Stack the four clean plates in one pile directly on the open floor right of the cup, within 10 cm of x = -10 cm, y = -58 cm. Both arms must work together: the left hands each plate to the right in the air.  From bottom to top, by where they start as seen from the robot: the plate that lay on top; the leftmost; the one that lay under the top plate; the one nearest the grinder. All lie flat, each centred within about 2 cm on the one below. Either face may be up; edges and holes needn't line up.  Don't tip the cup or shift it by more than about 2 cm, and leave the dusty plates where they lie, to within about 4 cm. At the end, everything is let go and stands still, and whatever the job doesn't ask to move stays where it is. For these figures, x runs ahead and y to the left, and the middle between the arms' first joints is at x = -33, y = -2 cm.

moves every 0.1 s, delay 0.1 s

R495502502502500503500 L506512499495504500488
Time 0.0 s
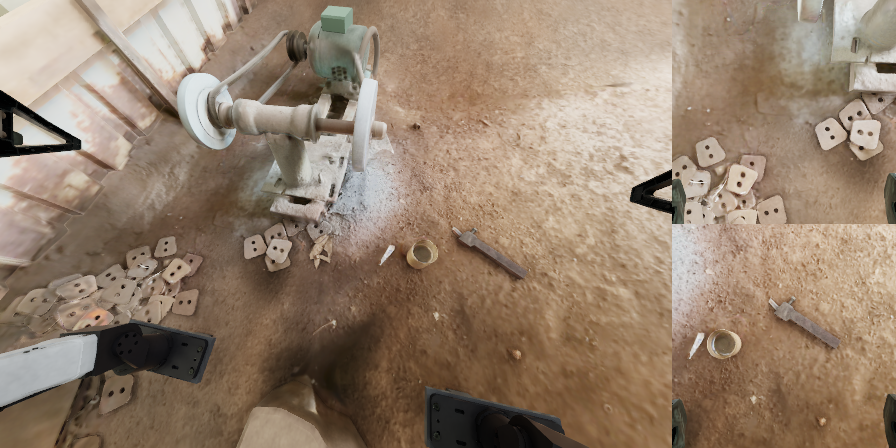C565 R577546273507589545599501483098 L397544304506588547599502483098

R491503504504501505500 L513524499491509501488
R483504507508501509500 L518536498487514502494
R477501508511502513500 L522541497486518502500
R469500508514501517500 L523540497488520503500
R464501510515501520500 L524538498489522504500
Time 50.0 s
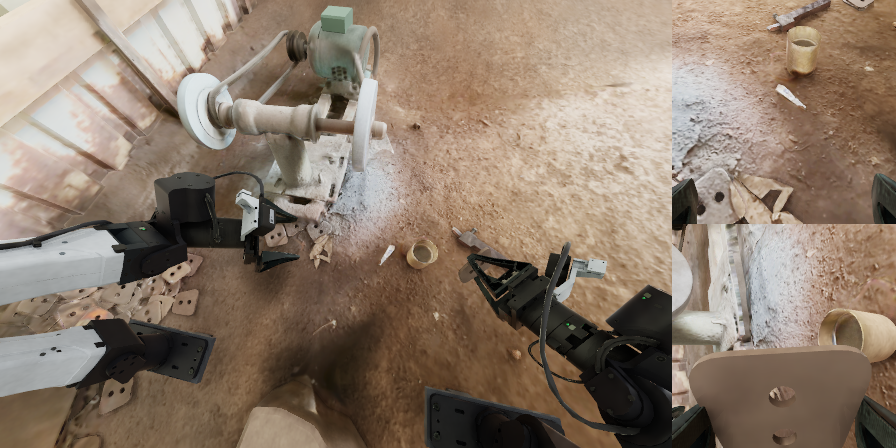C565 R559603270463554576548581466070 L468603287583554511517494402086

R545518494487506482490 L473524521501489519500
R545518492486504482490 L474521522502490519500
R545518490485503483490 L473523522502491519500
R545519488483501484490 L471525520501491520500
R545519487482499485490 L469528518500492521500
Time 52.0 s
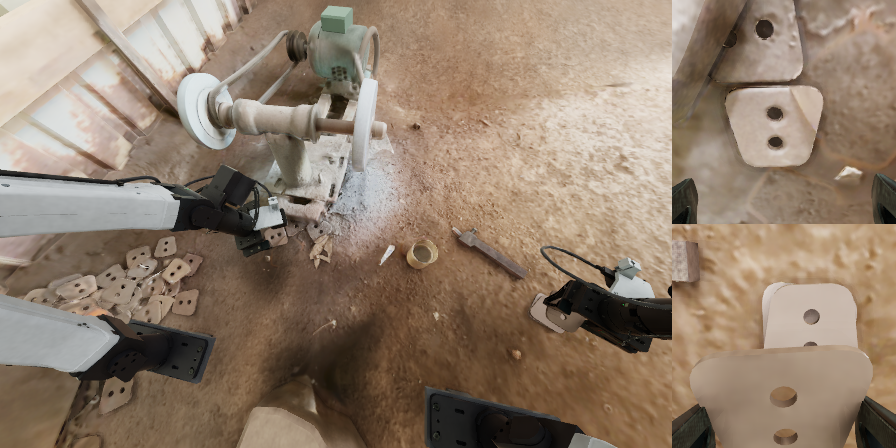C565 R613633251502600506577502437070 L438633303512598518534513407086

R512513494497501500490 L491517504498499504500
R510512497 L493517504498499503500
R508512498 L494517504498499503500
R507512498 L494517503497498502500
R506513498 L494517503498498502500
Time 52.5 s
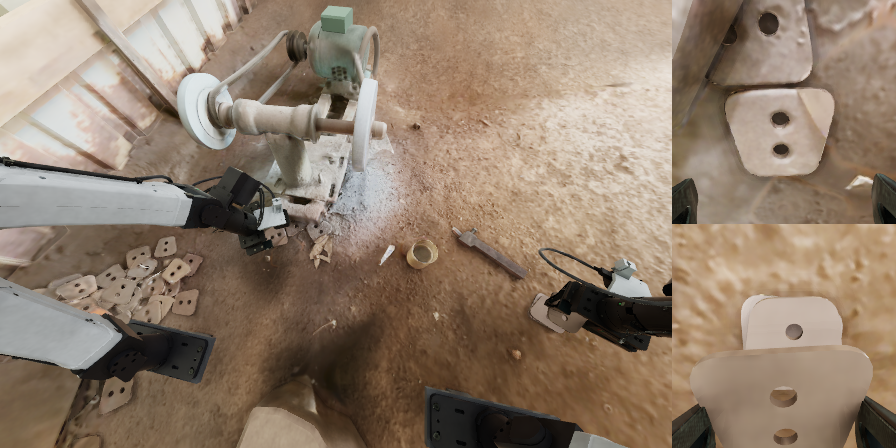C565 R616636250503600504578500437070 L439636305511598518534514407086

R506512498 L494517502498498502500
R505510497 L493514501497498502500
R504508497 L492512500497498502500
R504507497 L492510500497498502500
R504507497 L491510499497498502500
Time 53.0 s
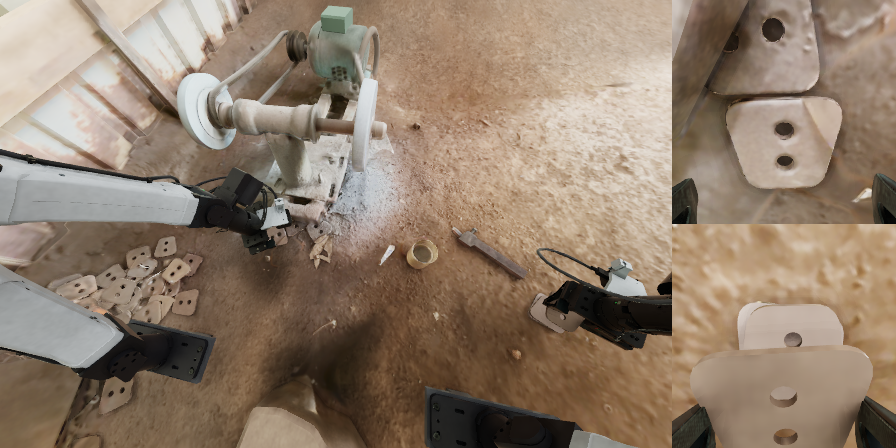C565 R617637251503600504578500437070 L439638306511598519534514407086

R504507497 L492510499497499502500
R504507496 L491511498497499503500
R502505496 L493509498498499502500
R501503498 L496505499
L498502499
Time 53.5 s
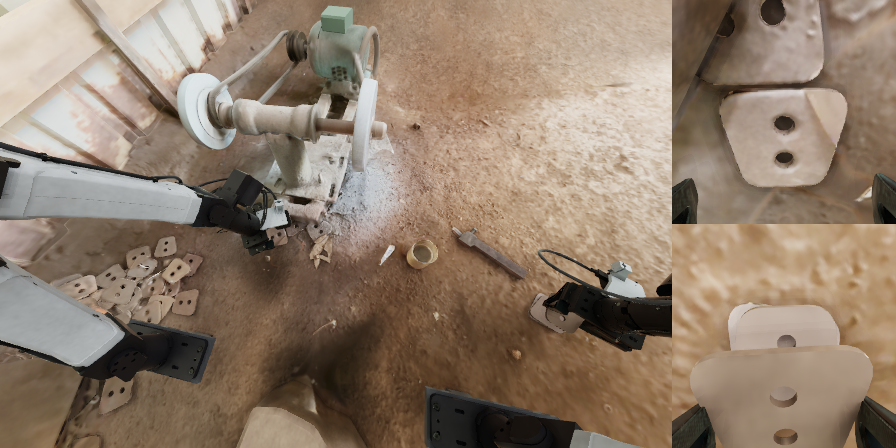C565 R617639250502600503577501436070 L437640306509598517535512407086

hold
hold
hold
hold
L499501498
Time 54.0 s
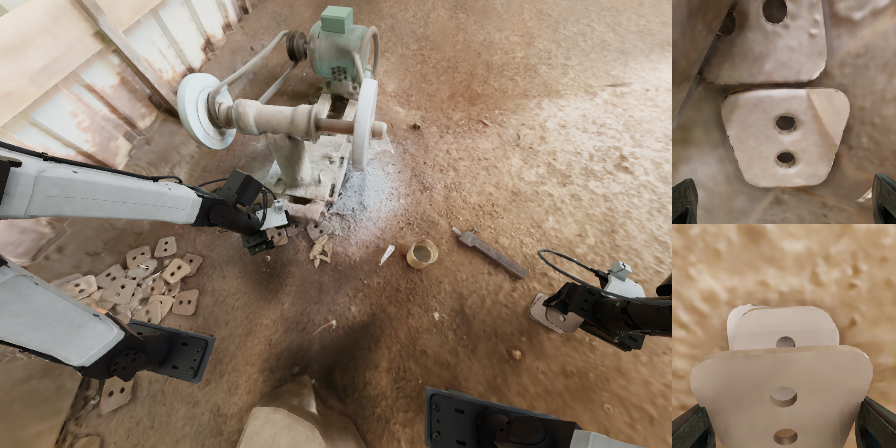C565 R617639250502600503577501436070 L437640306509598517535513407086

R501507501 L501508498500500501500
R502513502 L503515498500501502500
R501512501 L502515495
R499511500 L502513495
R501509501 L503510497501500501500
R501509501 L503511496
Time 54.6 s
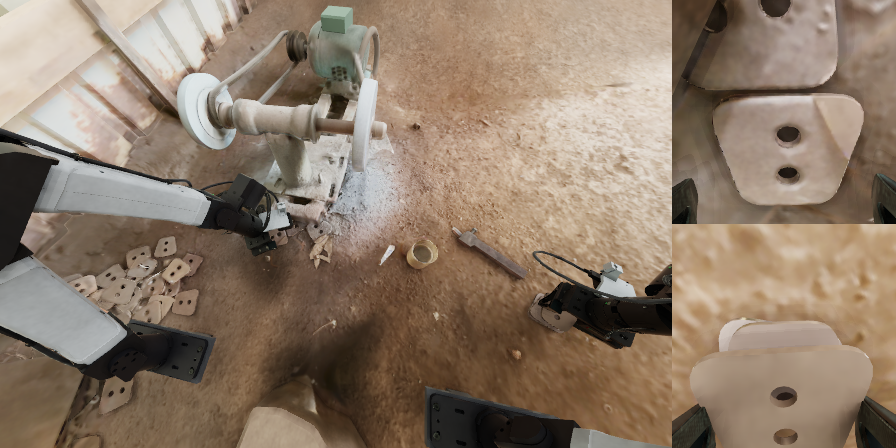C565 R619643251503600504577500436070 L437645307508598518535514407086

R499507500 L502509494
R499507500 L502509492
R499507500 L503509493
R499506500 L503508493
R498505499 L502507494
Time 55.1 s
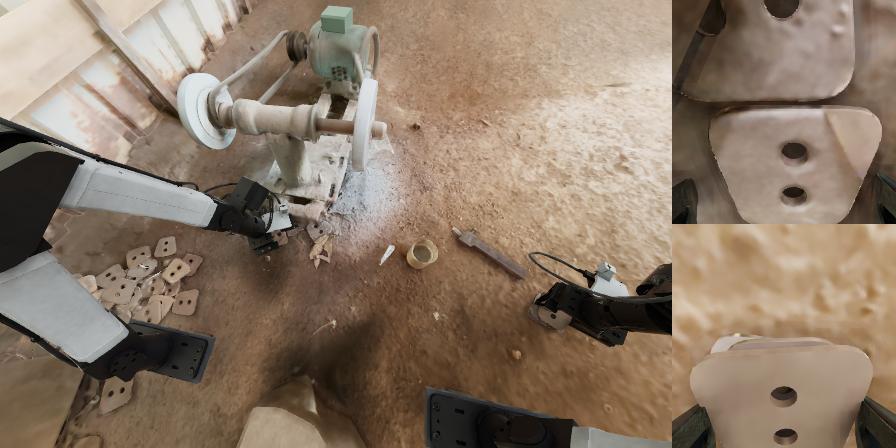C565 R619646251502600504577500436070 L437649308507598519535515408086

R499504500 L501505496499499500500
R499503500 L502505496
R498502500 L502505496
R498501500 L502505496
R498501499 L502505496
R498501499 L502505496
R498501500 L502505496
R498501499 L502504496
R498501499 L502505495
R498501499 L502505496
R498501499 L502505495
R498501499 L502505495
R499501499 L502505496
R499501499 L502505496
R498501499500500500522 L502505496499499500464
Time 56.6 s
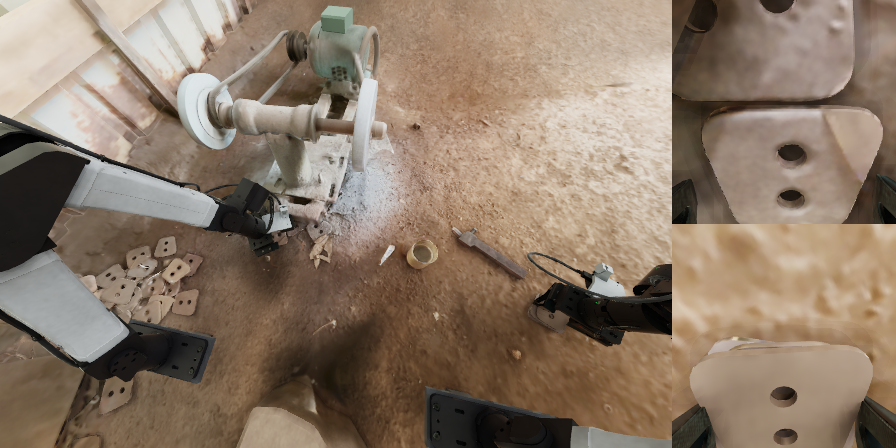C565 R619647251502600504577500436070 L437649308507598519535515407086

R498501499500501500522 L502505495499499500464
R498501499500501501516 L501503496499499500482
R496501497 L500503496499499500485
R496501498 L500503496499499500485
R496501497 L500503496499499500485
R496492497499500501508 L500494494
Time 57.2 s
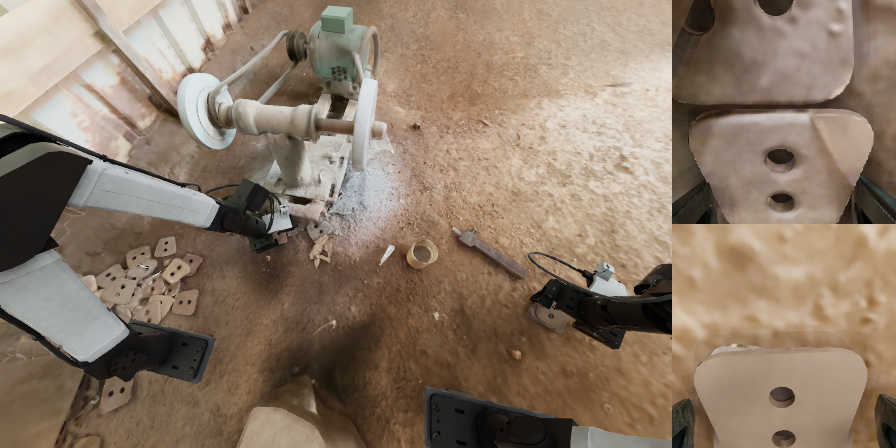C565 R620647252504600504577500436090 L437649307508598518535515408066

R496483496499500501508 L499485493
R482473506505499506505 L508474491500502494490
R472463517513498509500 L519463491502504487490
R466461525518497510500 L529457496504506482490
R463464527519497511500 L534458496504507479490
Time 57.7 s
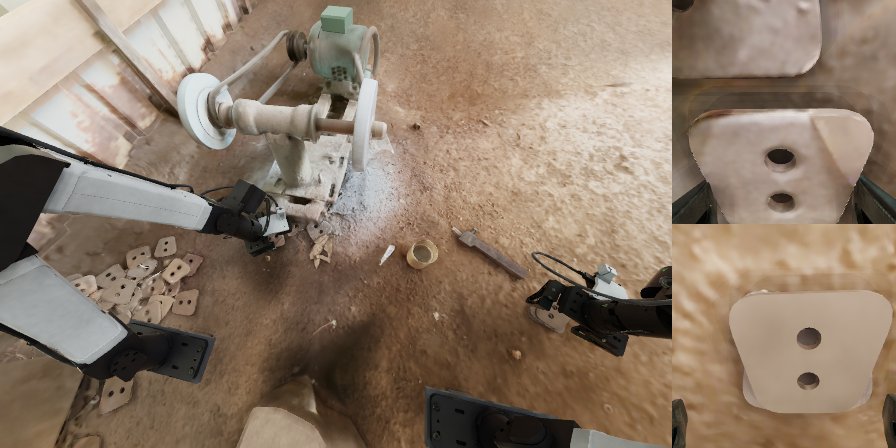C565 R612640251493599508576510436097 L438644305512598518535513407067

R460467527518496512500 L535463493503509479490
R468474523514497509500 L529470492502508483490
R469473524514497509500 L531469492503509483490
R465471523515497509500 L533466491503509482490
R460468523516497511500 L535463489504510480490
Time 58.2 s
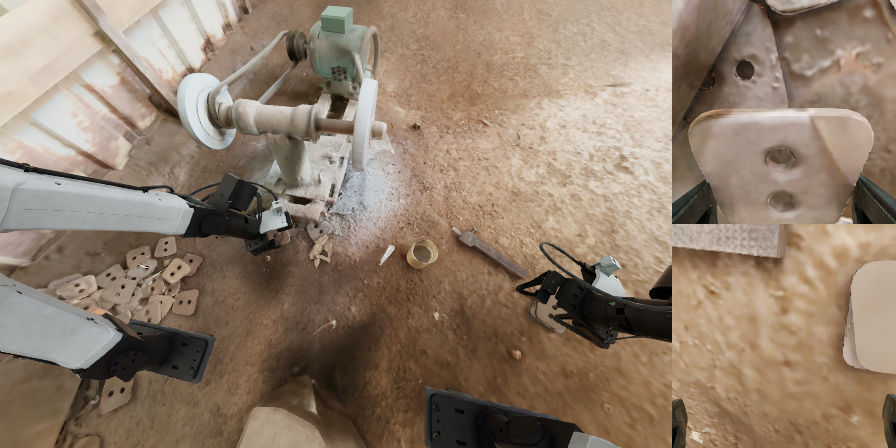C565 R599632257480596521575529440097 L446636303530594519532509406067

R468472521514498509500 L531467491504509482490
R468473521514498509500 L531467489503509482490
R463472520515497510500 L532467486502509482490
R458468521516497511500 L536463484503510480490
R466472518514498510500 L532466487502508482490
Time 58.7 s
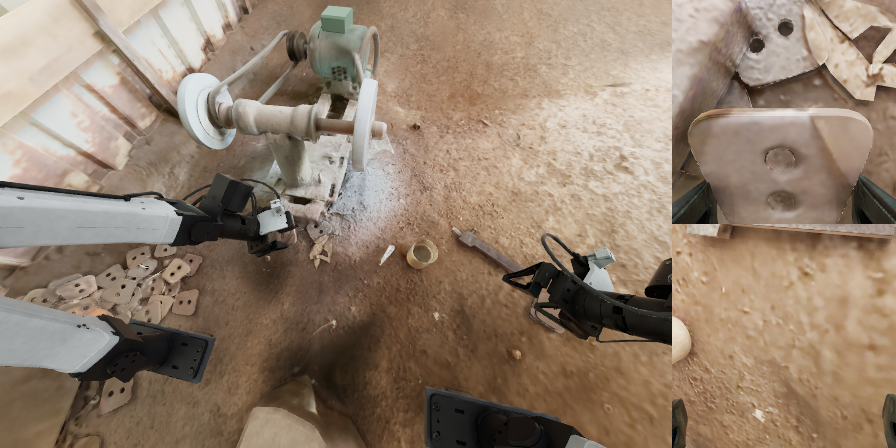C565 R587623262469589534572545447097 L454629300547586520526508404067

R465471518514498511500 L531466485501508482490
R462471518514498512500 L532465483501508482490
R456467519516497512500 L535461481501509480490
R465471516514498510500 L530464484501508482490
R465471515513498511500 L529465483501509482490
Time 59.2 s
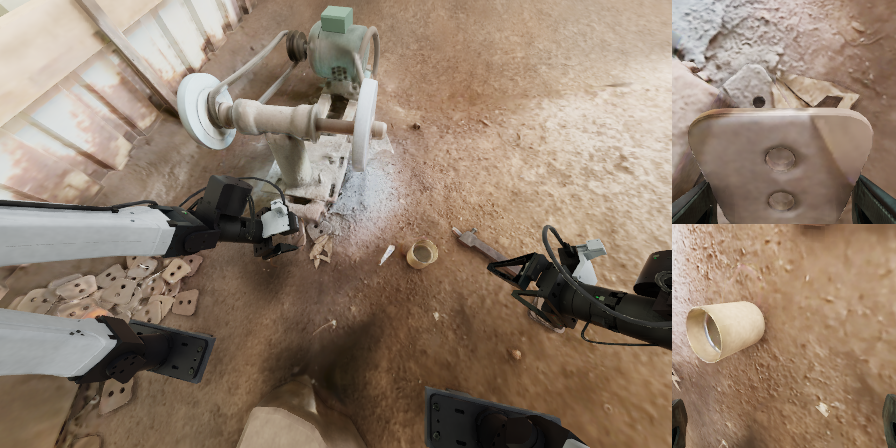C565 R574615267458579545566560455097 L464622296562577518520507402067

R463470517514497512500 L529464481501509482490
R458467518516496513500 L532460478501511480490
R465471514513497511500 L527463480500509483490
R456465514514496515500 L531458476500511480490
R445459516517494518500 L537452472500513477490
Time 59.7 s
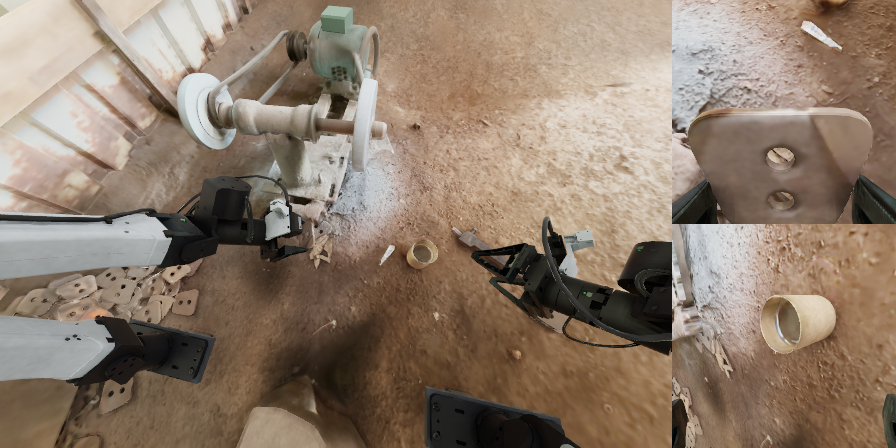C565 R562607272449567554559573466097 L473614293575565515514506401067

R434452514518492522500 L541444467500516473490
R430450508516490525500 L540441464499518473490
R430452499512488527500 L535441462498519474490
R431454492509486527500 L532440460498519474490
R434457484505484526500 L529440460499520475490
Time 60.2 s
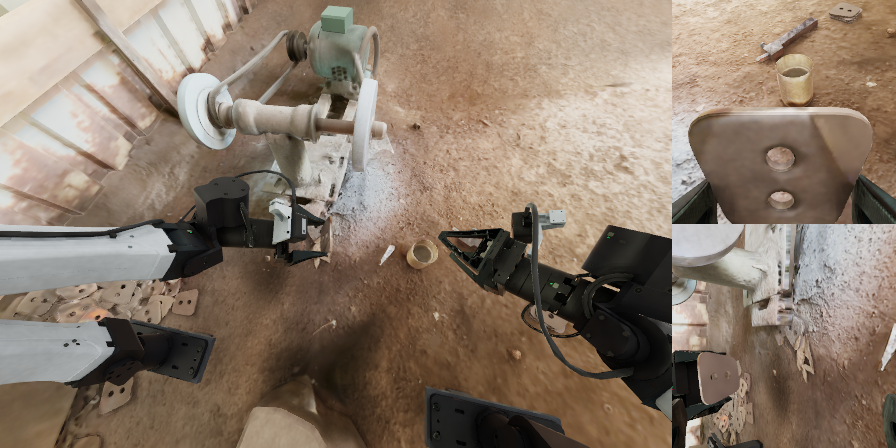C565 R538590279430537561545589498097 L488597285593536504500510400067

R436459478503483525500 L525443459499521477490
R441462472501481523500 L520447460501522480490
R445465468500480521500 L518449462502523481490
R453471469499480517500 L515456468504521483490
R461477473498482513500 L512461474505518486490
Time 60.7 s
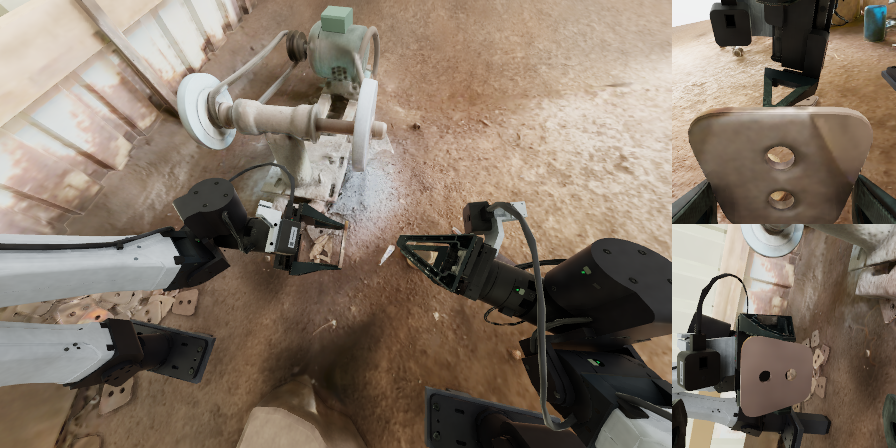C565 R514573272411508545519596522097 L497579273598510483482518403067

R470485478497485509500 L508469478505515490490
R477490482497488506500 L506474482505513492490
R480495489498492503500 L505478486504510493490
R481497494499495501500 L503482489503507495490
R483497499 L503484491502505496490
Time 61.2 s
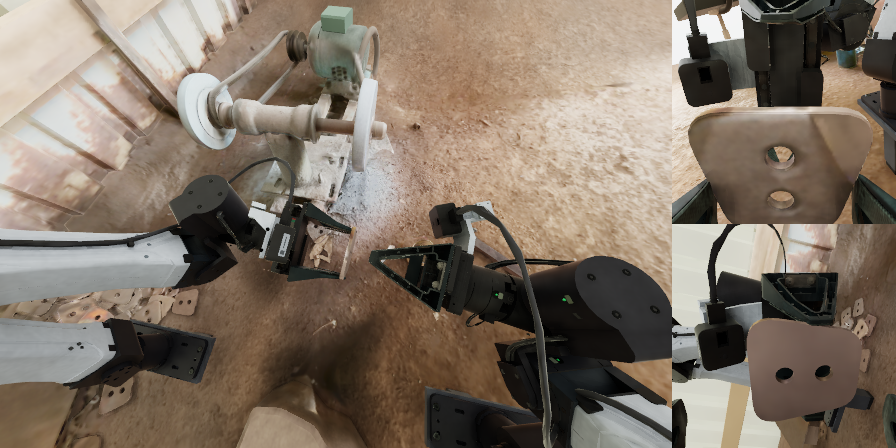C565 R505570267405502531509598520097 L498575270596503474474522406067

R486494503 L503484492502505497490
R490492505503501501500 L503485493502505497490
R490489505505501501500 L503484493502504496490
R490487506505501501500 L502487494502503497490
R489487506505500501500 L500490496502502498490
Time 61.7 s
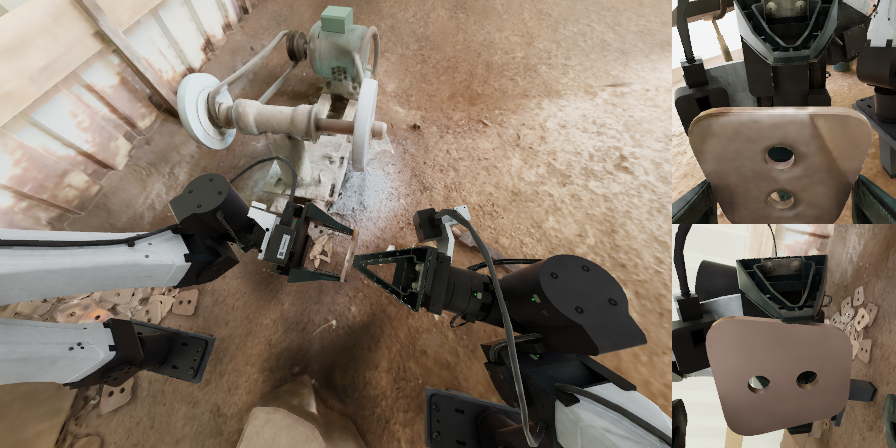C565 R501572266405503531509598517097 L499573268596502471471523407066

R488486507506500501500 L500491498502501498490
R491485506506500501500 L499492499
R494485505506501501500 L499493500
R495484504507501501500 L499495500
R495485503507500501500 L500498500
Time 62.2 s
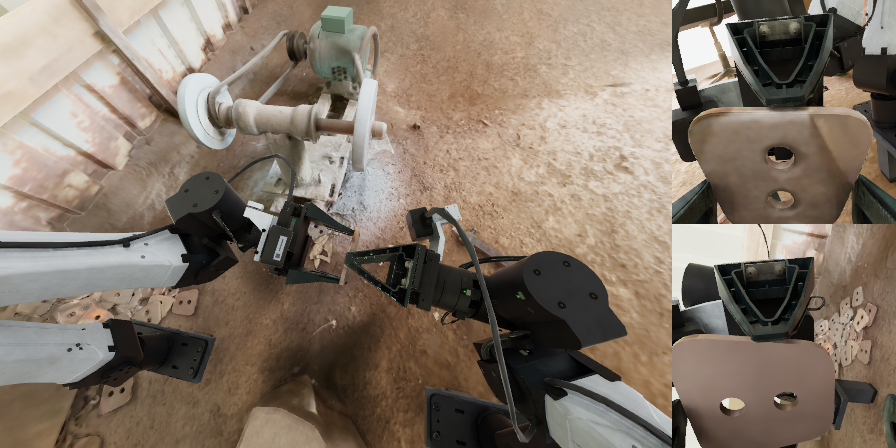C565 R499573267405504531509598517097 L499571268595501470470525408066

R496485503506499501500
R496485503506499501500
R497487502506499501500
R498492500504500501500
R499495500503500501500
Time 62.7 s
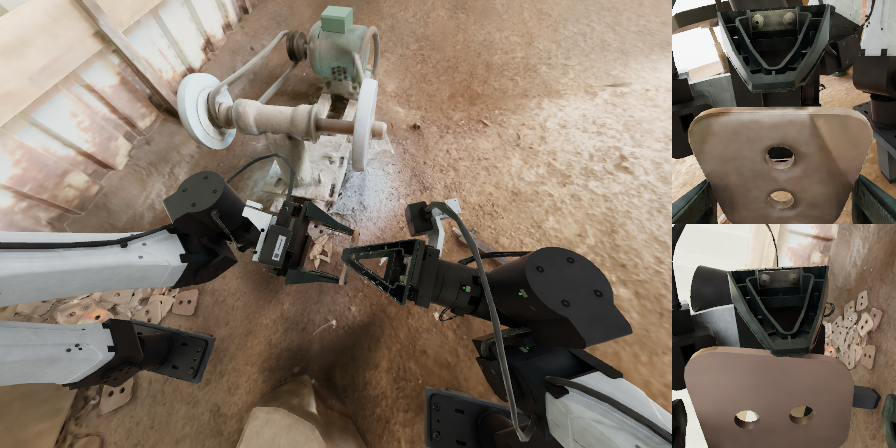C565 R498570268405502531508598520097 L499571267595501470470524408066

R499497500
hold
hold
hold
R500499500500500500460
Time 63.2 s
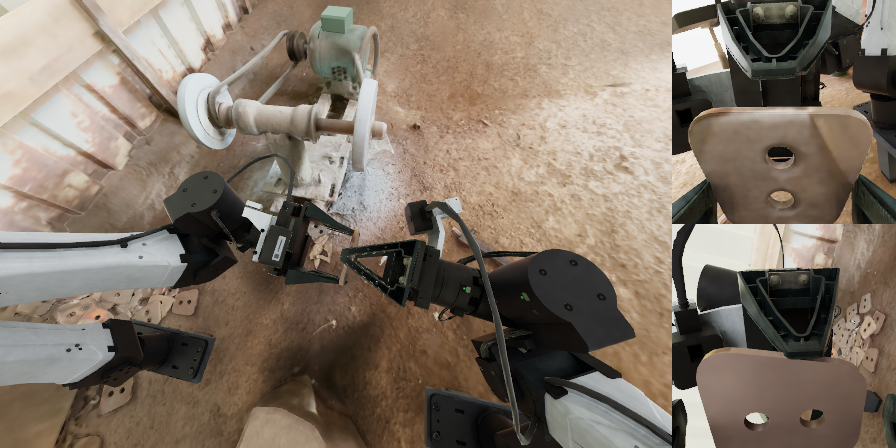C565 R498569268405501531508597522097 L499571267595501470470525408066

R500500500500500500460
R500500500500500500473
R500499500500500500482
R500499500500500500482
R500499500500500500482
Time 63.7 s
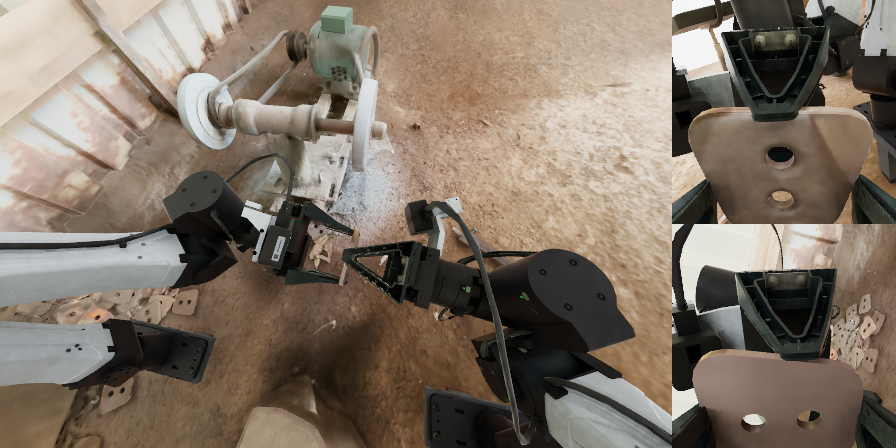C565 R498569268405501531508597522069 L499571267595501470470525408066

L500501500499500500514
L500501500499500500513
L500501500499500500510
L500502500
L500503500
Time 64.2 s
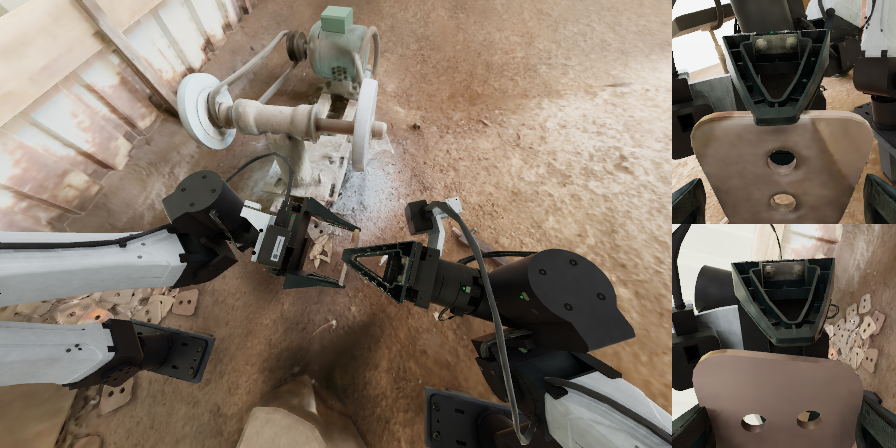C565 R498569268405501531508597522069 L499570267595500470470526408078

L500503500
R507499497 L493503502499500501512
R513499495 L486504504499500501512
R525507495500503498490 L478504507499500501506
R535519496497505497490 L471505508
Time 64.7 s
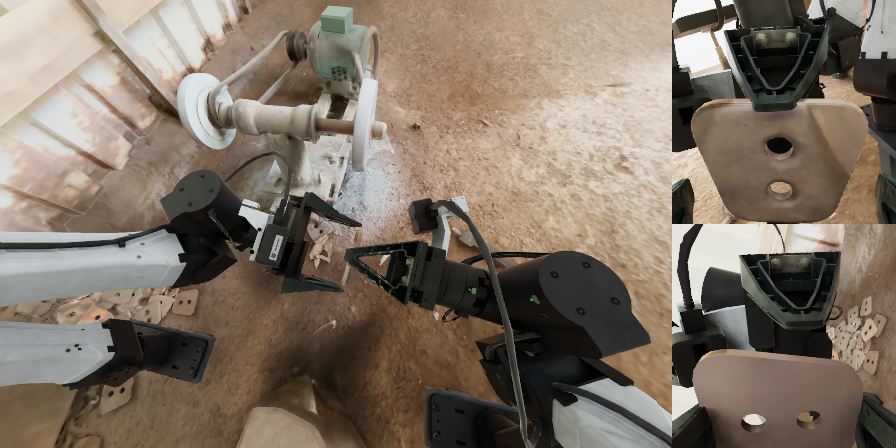C565 R501567269406500534509597523069 L498570268595500470471526408090

R539528493497507495490 L469506507
R538533490496508494490 L470507505
R537532489499509494490 L472507503499502502500
R537530490501509493490 L474507502499502502500
R537532491501510493490 L477507501499502502500
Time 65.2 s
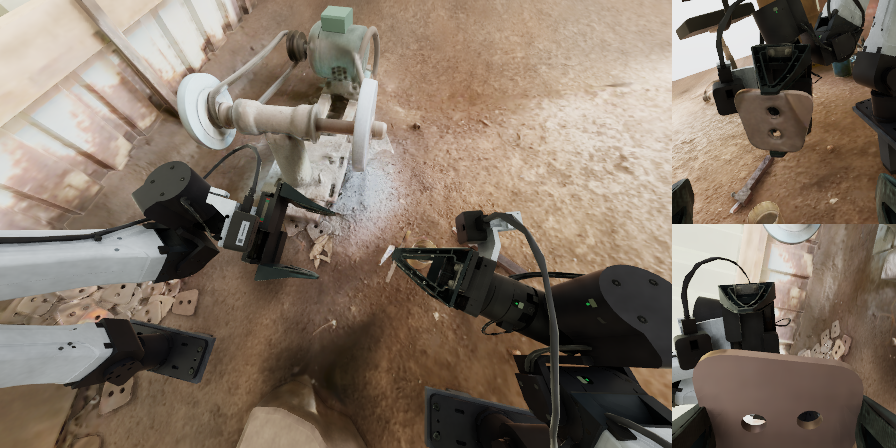C565 R518575269414508549519597516069 L489569272596499471472527408090

R536530490502511492490 L479509500498502502500
R536530490502512491490 L482510500498502502500
R535530490502513491490 L484510499498502502500
R535529491503513490490 L486508499498501502500
R534530490501513489490 L488508499498501502500
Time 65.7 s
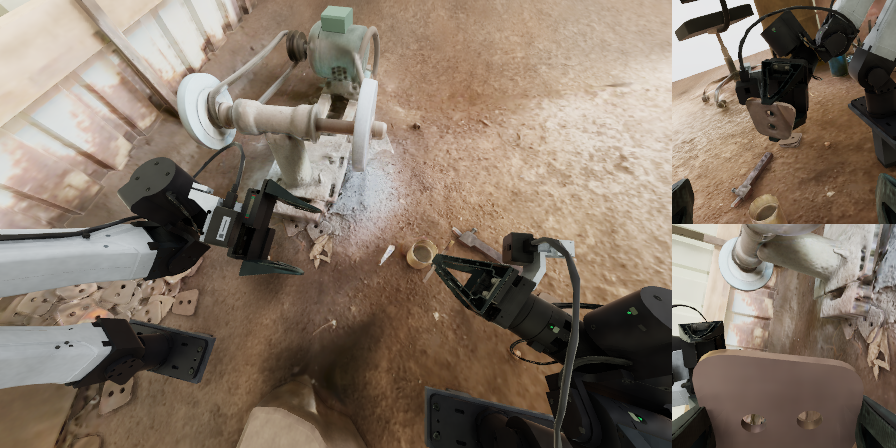C565 R535584269429518568533594510069 L484569273595499470471527408090

R534530491499514488490 L490507498
R535529492499515487490 L491508498498501502500
R537528493497515486490 L492508499498500502500
R538528493494515486490 L492509499498500502500
R539526494492514486490 L492509499498500502500
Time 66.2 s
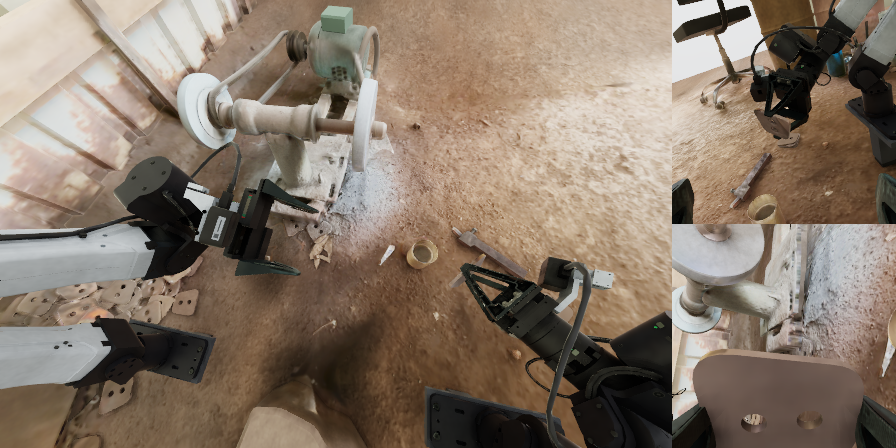C565 R550596266450533580545589491069 L483569273595500469471527408090

R541521496491513485490 L494507499
R542520496487512485490 L497503499
R541522494485511486490 L498502499
R542523493483509486490
R542524491481507487490
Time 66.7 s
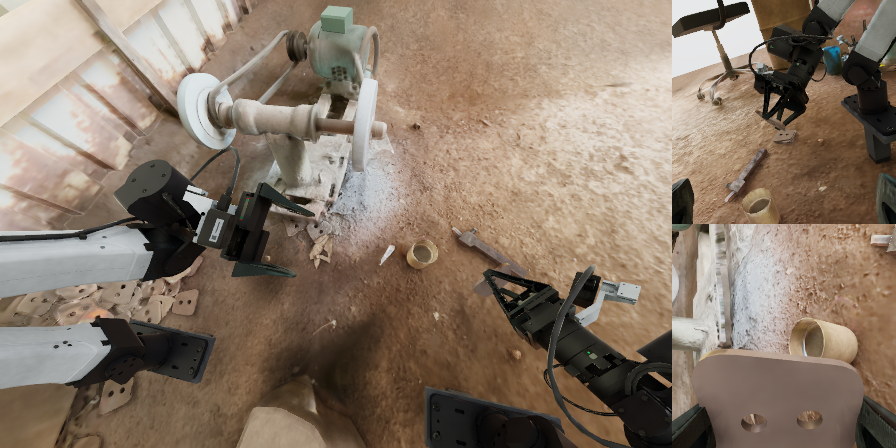C565 R566604263472556578556576466069 L482571273595500469470525408090

R542525489479504488490
R542525488478503488490
R542525488477500488490
R541525486477499488490
R541526485477497489490
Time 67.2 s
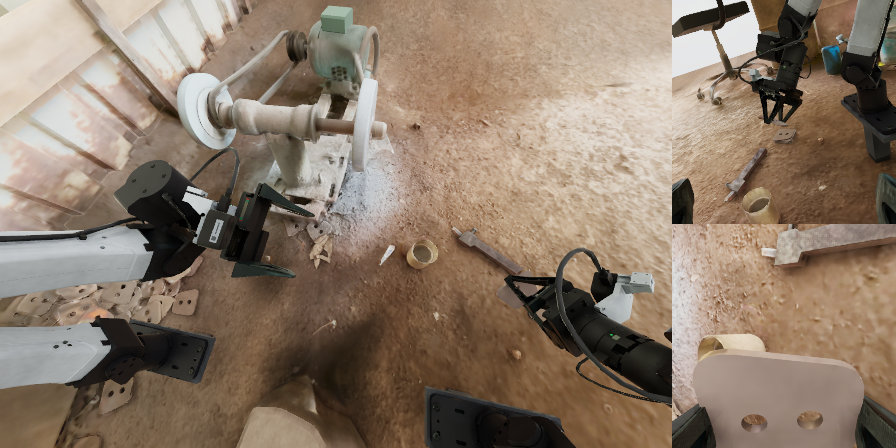C565 R582613260484581556563553443069 L482571273595500469470525408090

R540527483476496489490
R540527483476495490490
R540527481477495491490
R540527481478495492490
R539528480478495493490
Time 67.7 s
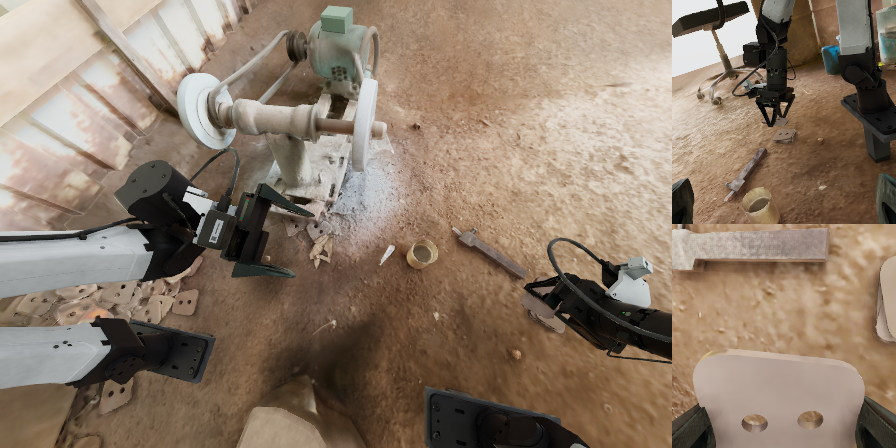C565 R598622256493595530573525436069 L482571273595500469470525408090

R537528480480496494490
R535527479482498495490
R524521481487499497490
R520518484490500498490
R518517487492501499490
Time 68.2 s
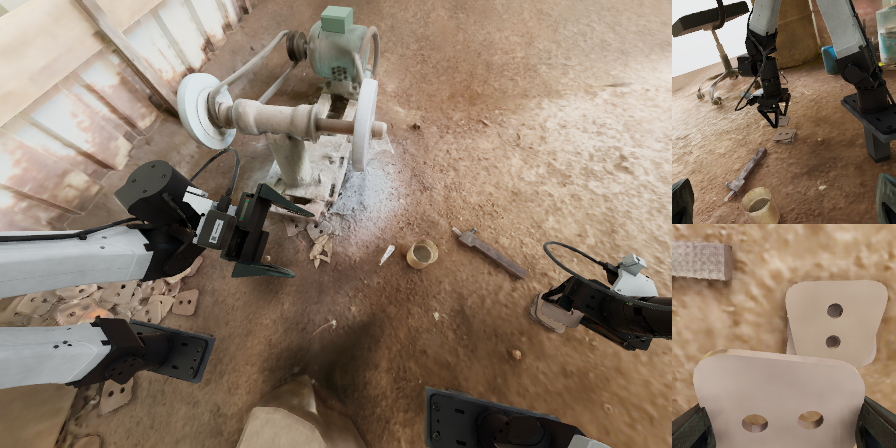C565 R611629252500599510577506437069 L482571273595500469470525408090

R518518488493502499490
R515517488494502499490
R511515489495502500490
R508514491496502501490
R505515493498502501490
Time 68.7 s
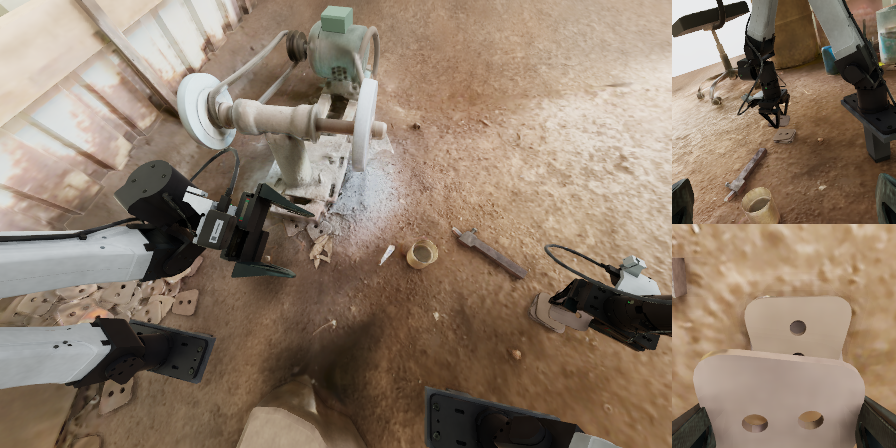C565 R616632251503600505577501437069 L481571273595500469470525408090

R504516494498502502490
R502517494498502503490
R502517494498502503490
R501514494499502502490
R501511494499502502490
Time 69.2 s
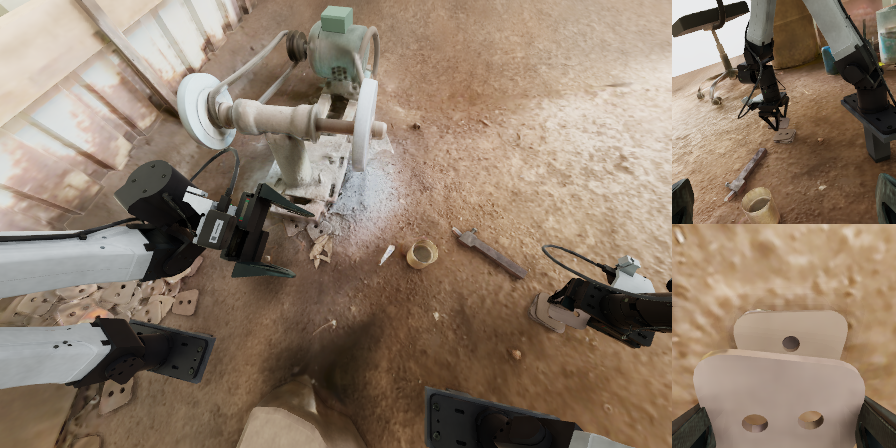C565 R618635252504600505578500437069 L481571273595500469470525408090

R500509493499502503490
R499509492498502503490
R498510492498502503490
R497510492498502503490
R497508493499502503490
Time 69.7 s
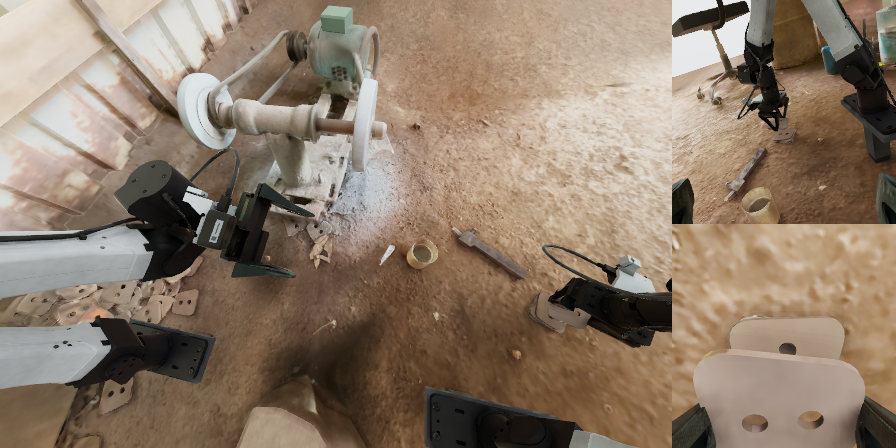C565 R619636252503600504577500436069 L481571273595500469470525408090

R498505495
R498503497
R497502499
R497502499
R497502499
R497502499
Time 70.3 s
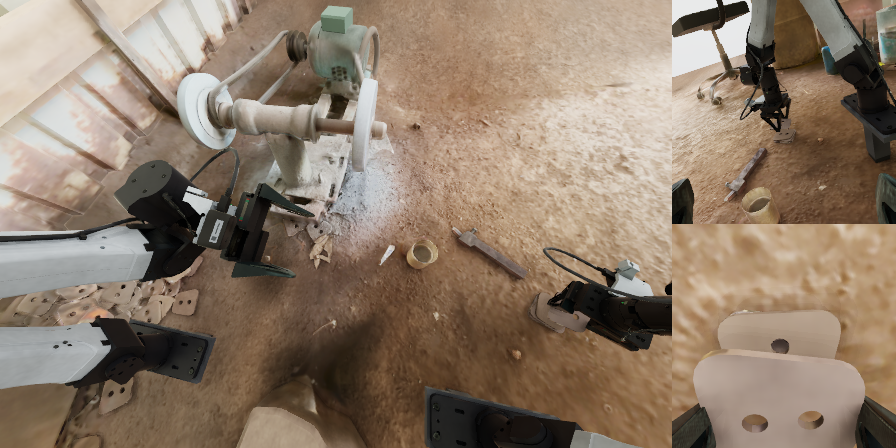C565 R619637251503600504576500435069 L481571273595500469470525408090

R497502498
R497502498
R497501498
R497501499
R498501499
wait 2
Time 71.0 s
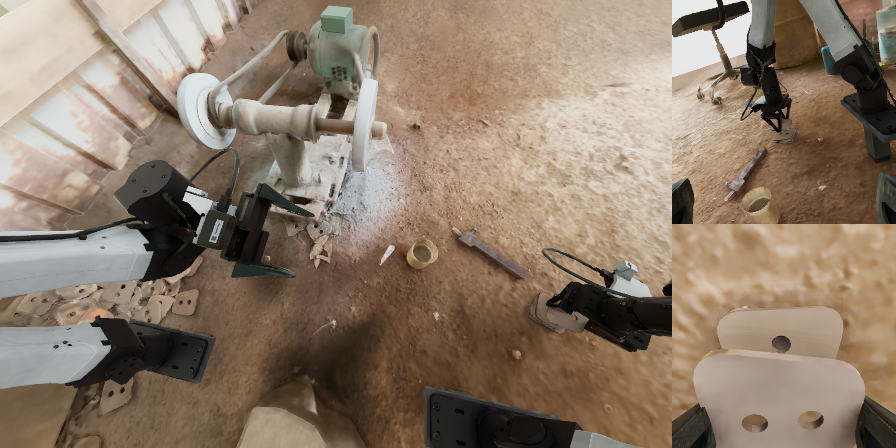C565 R618638250502600503576501435069 L481571273595500469470525408090

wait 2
R500506503500499500490
R500512506
R499512505
R498511504
R500509505
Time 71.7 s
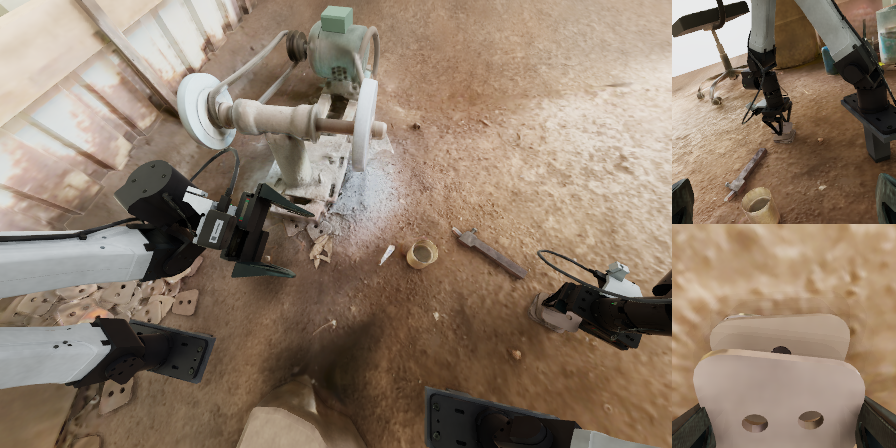C565 R619641250502600503576501435069 L481571273595500469470525408090

R500509505
R498507504
R499506504
R499506505
R499505504
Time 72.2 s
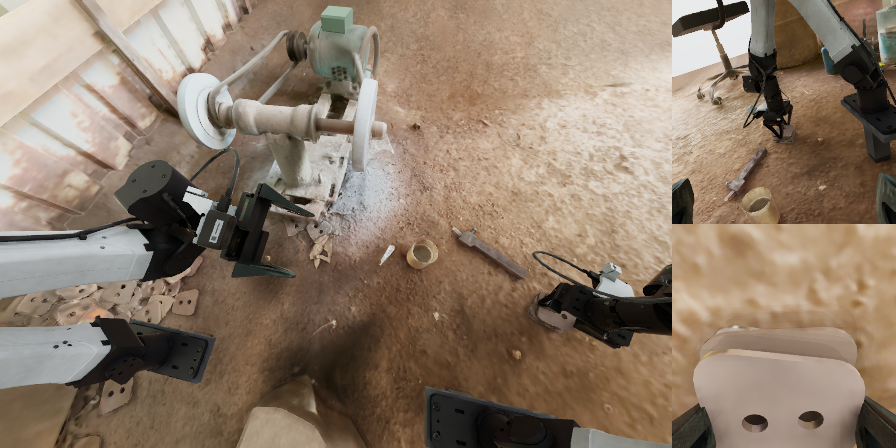C565 R619645251502600503576501435069 L481571273595500469470525408090

R499504502
R501503501
R500502501
R500501502
R500501502
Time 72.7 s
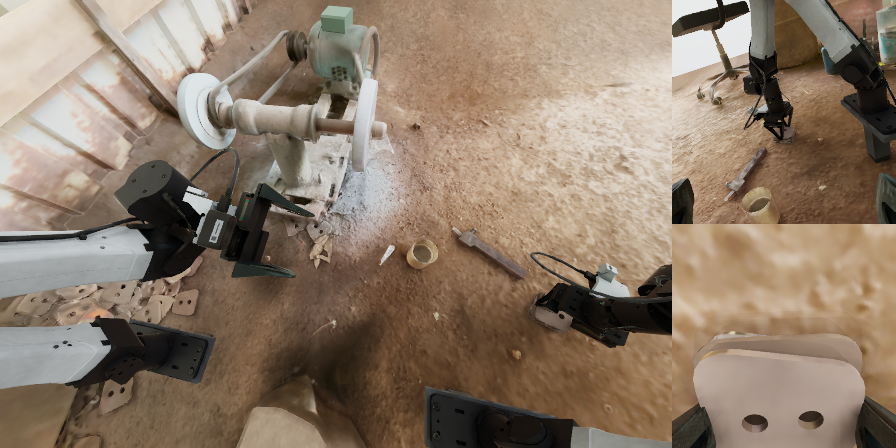C565 R619646251502600503576501435069 L481571273595500469470525408090

R500501503
R500500503
R500500502
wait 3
R500500501500500499522
R500500501500500499522
R500500501500500500516
hold
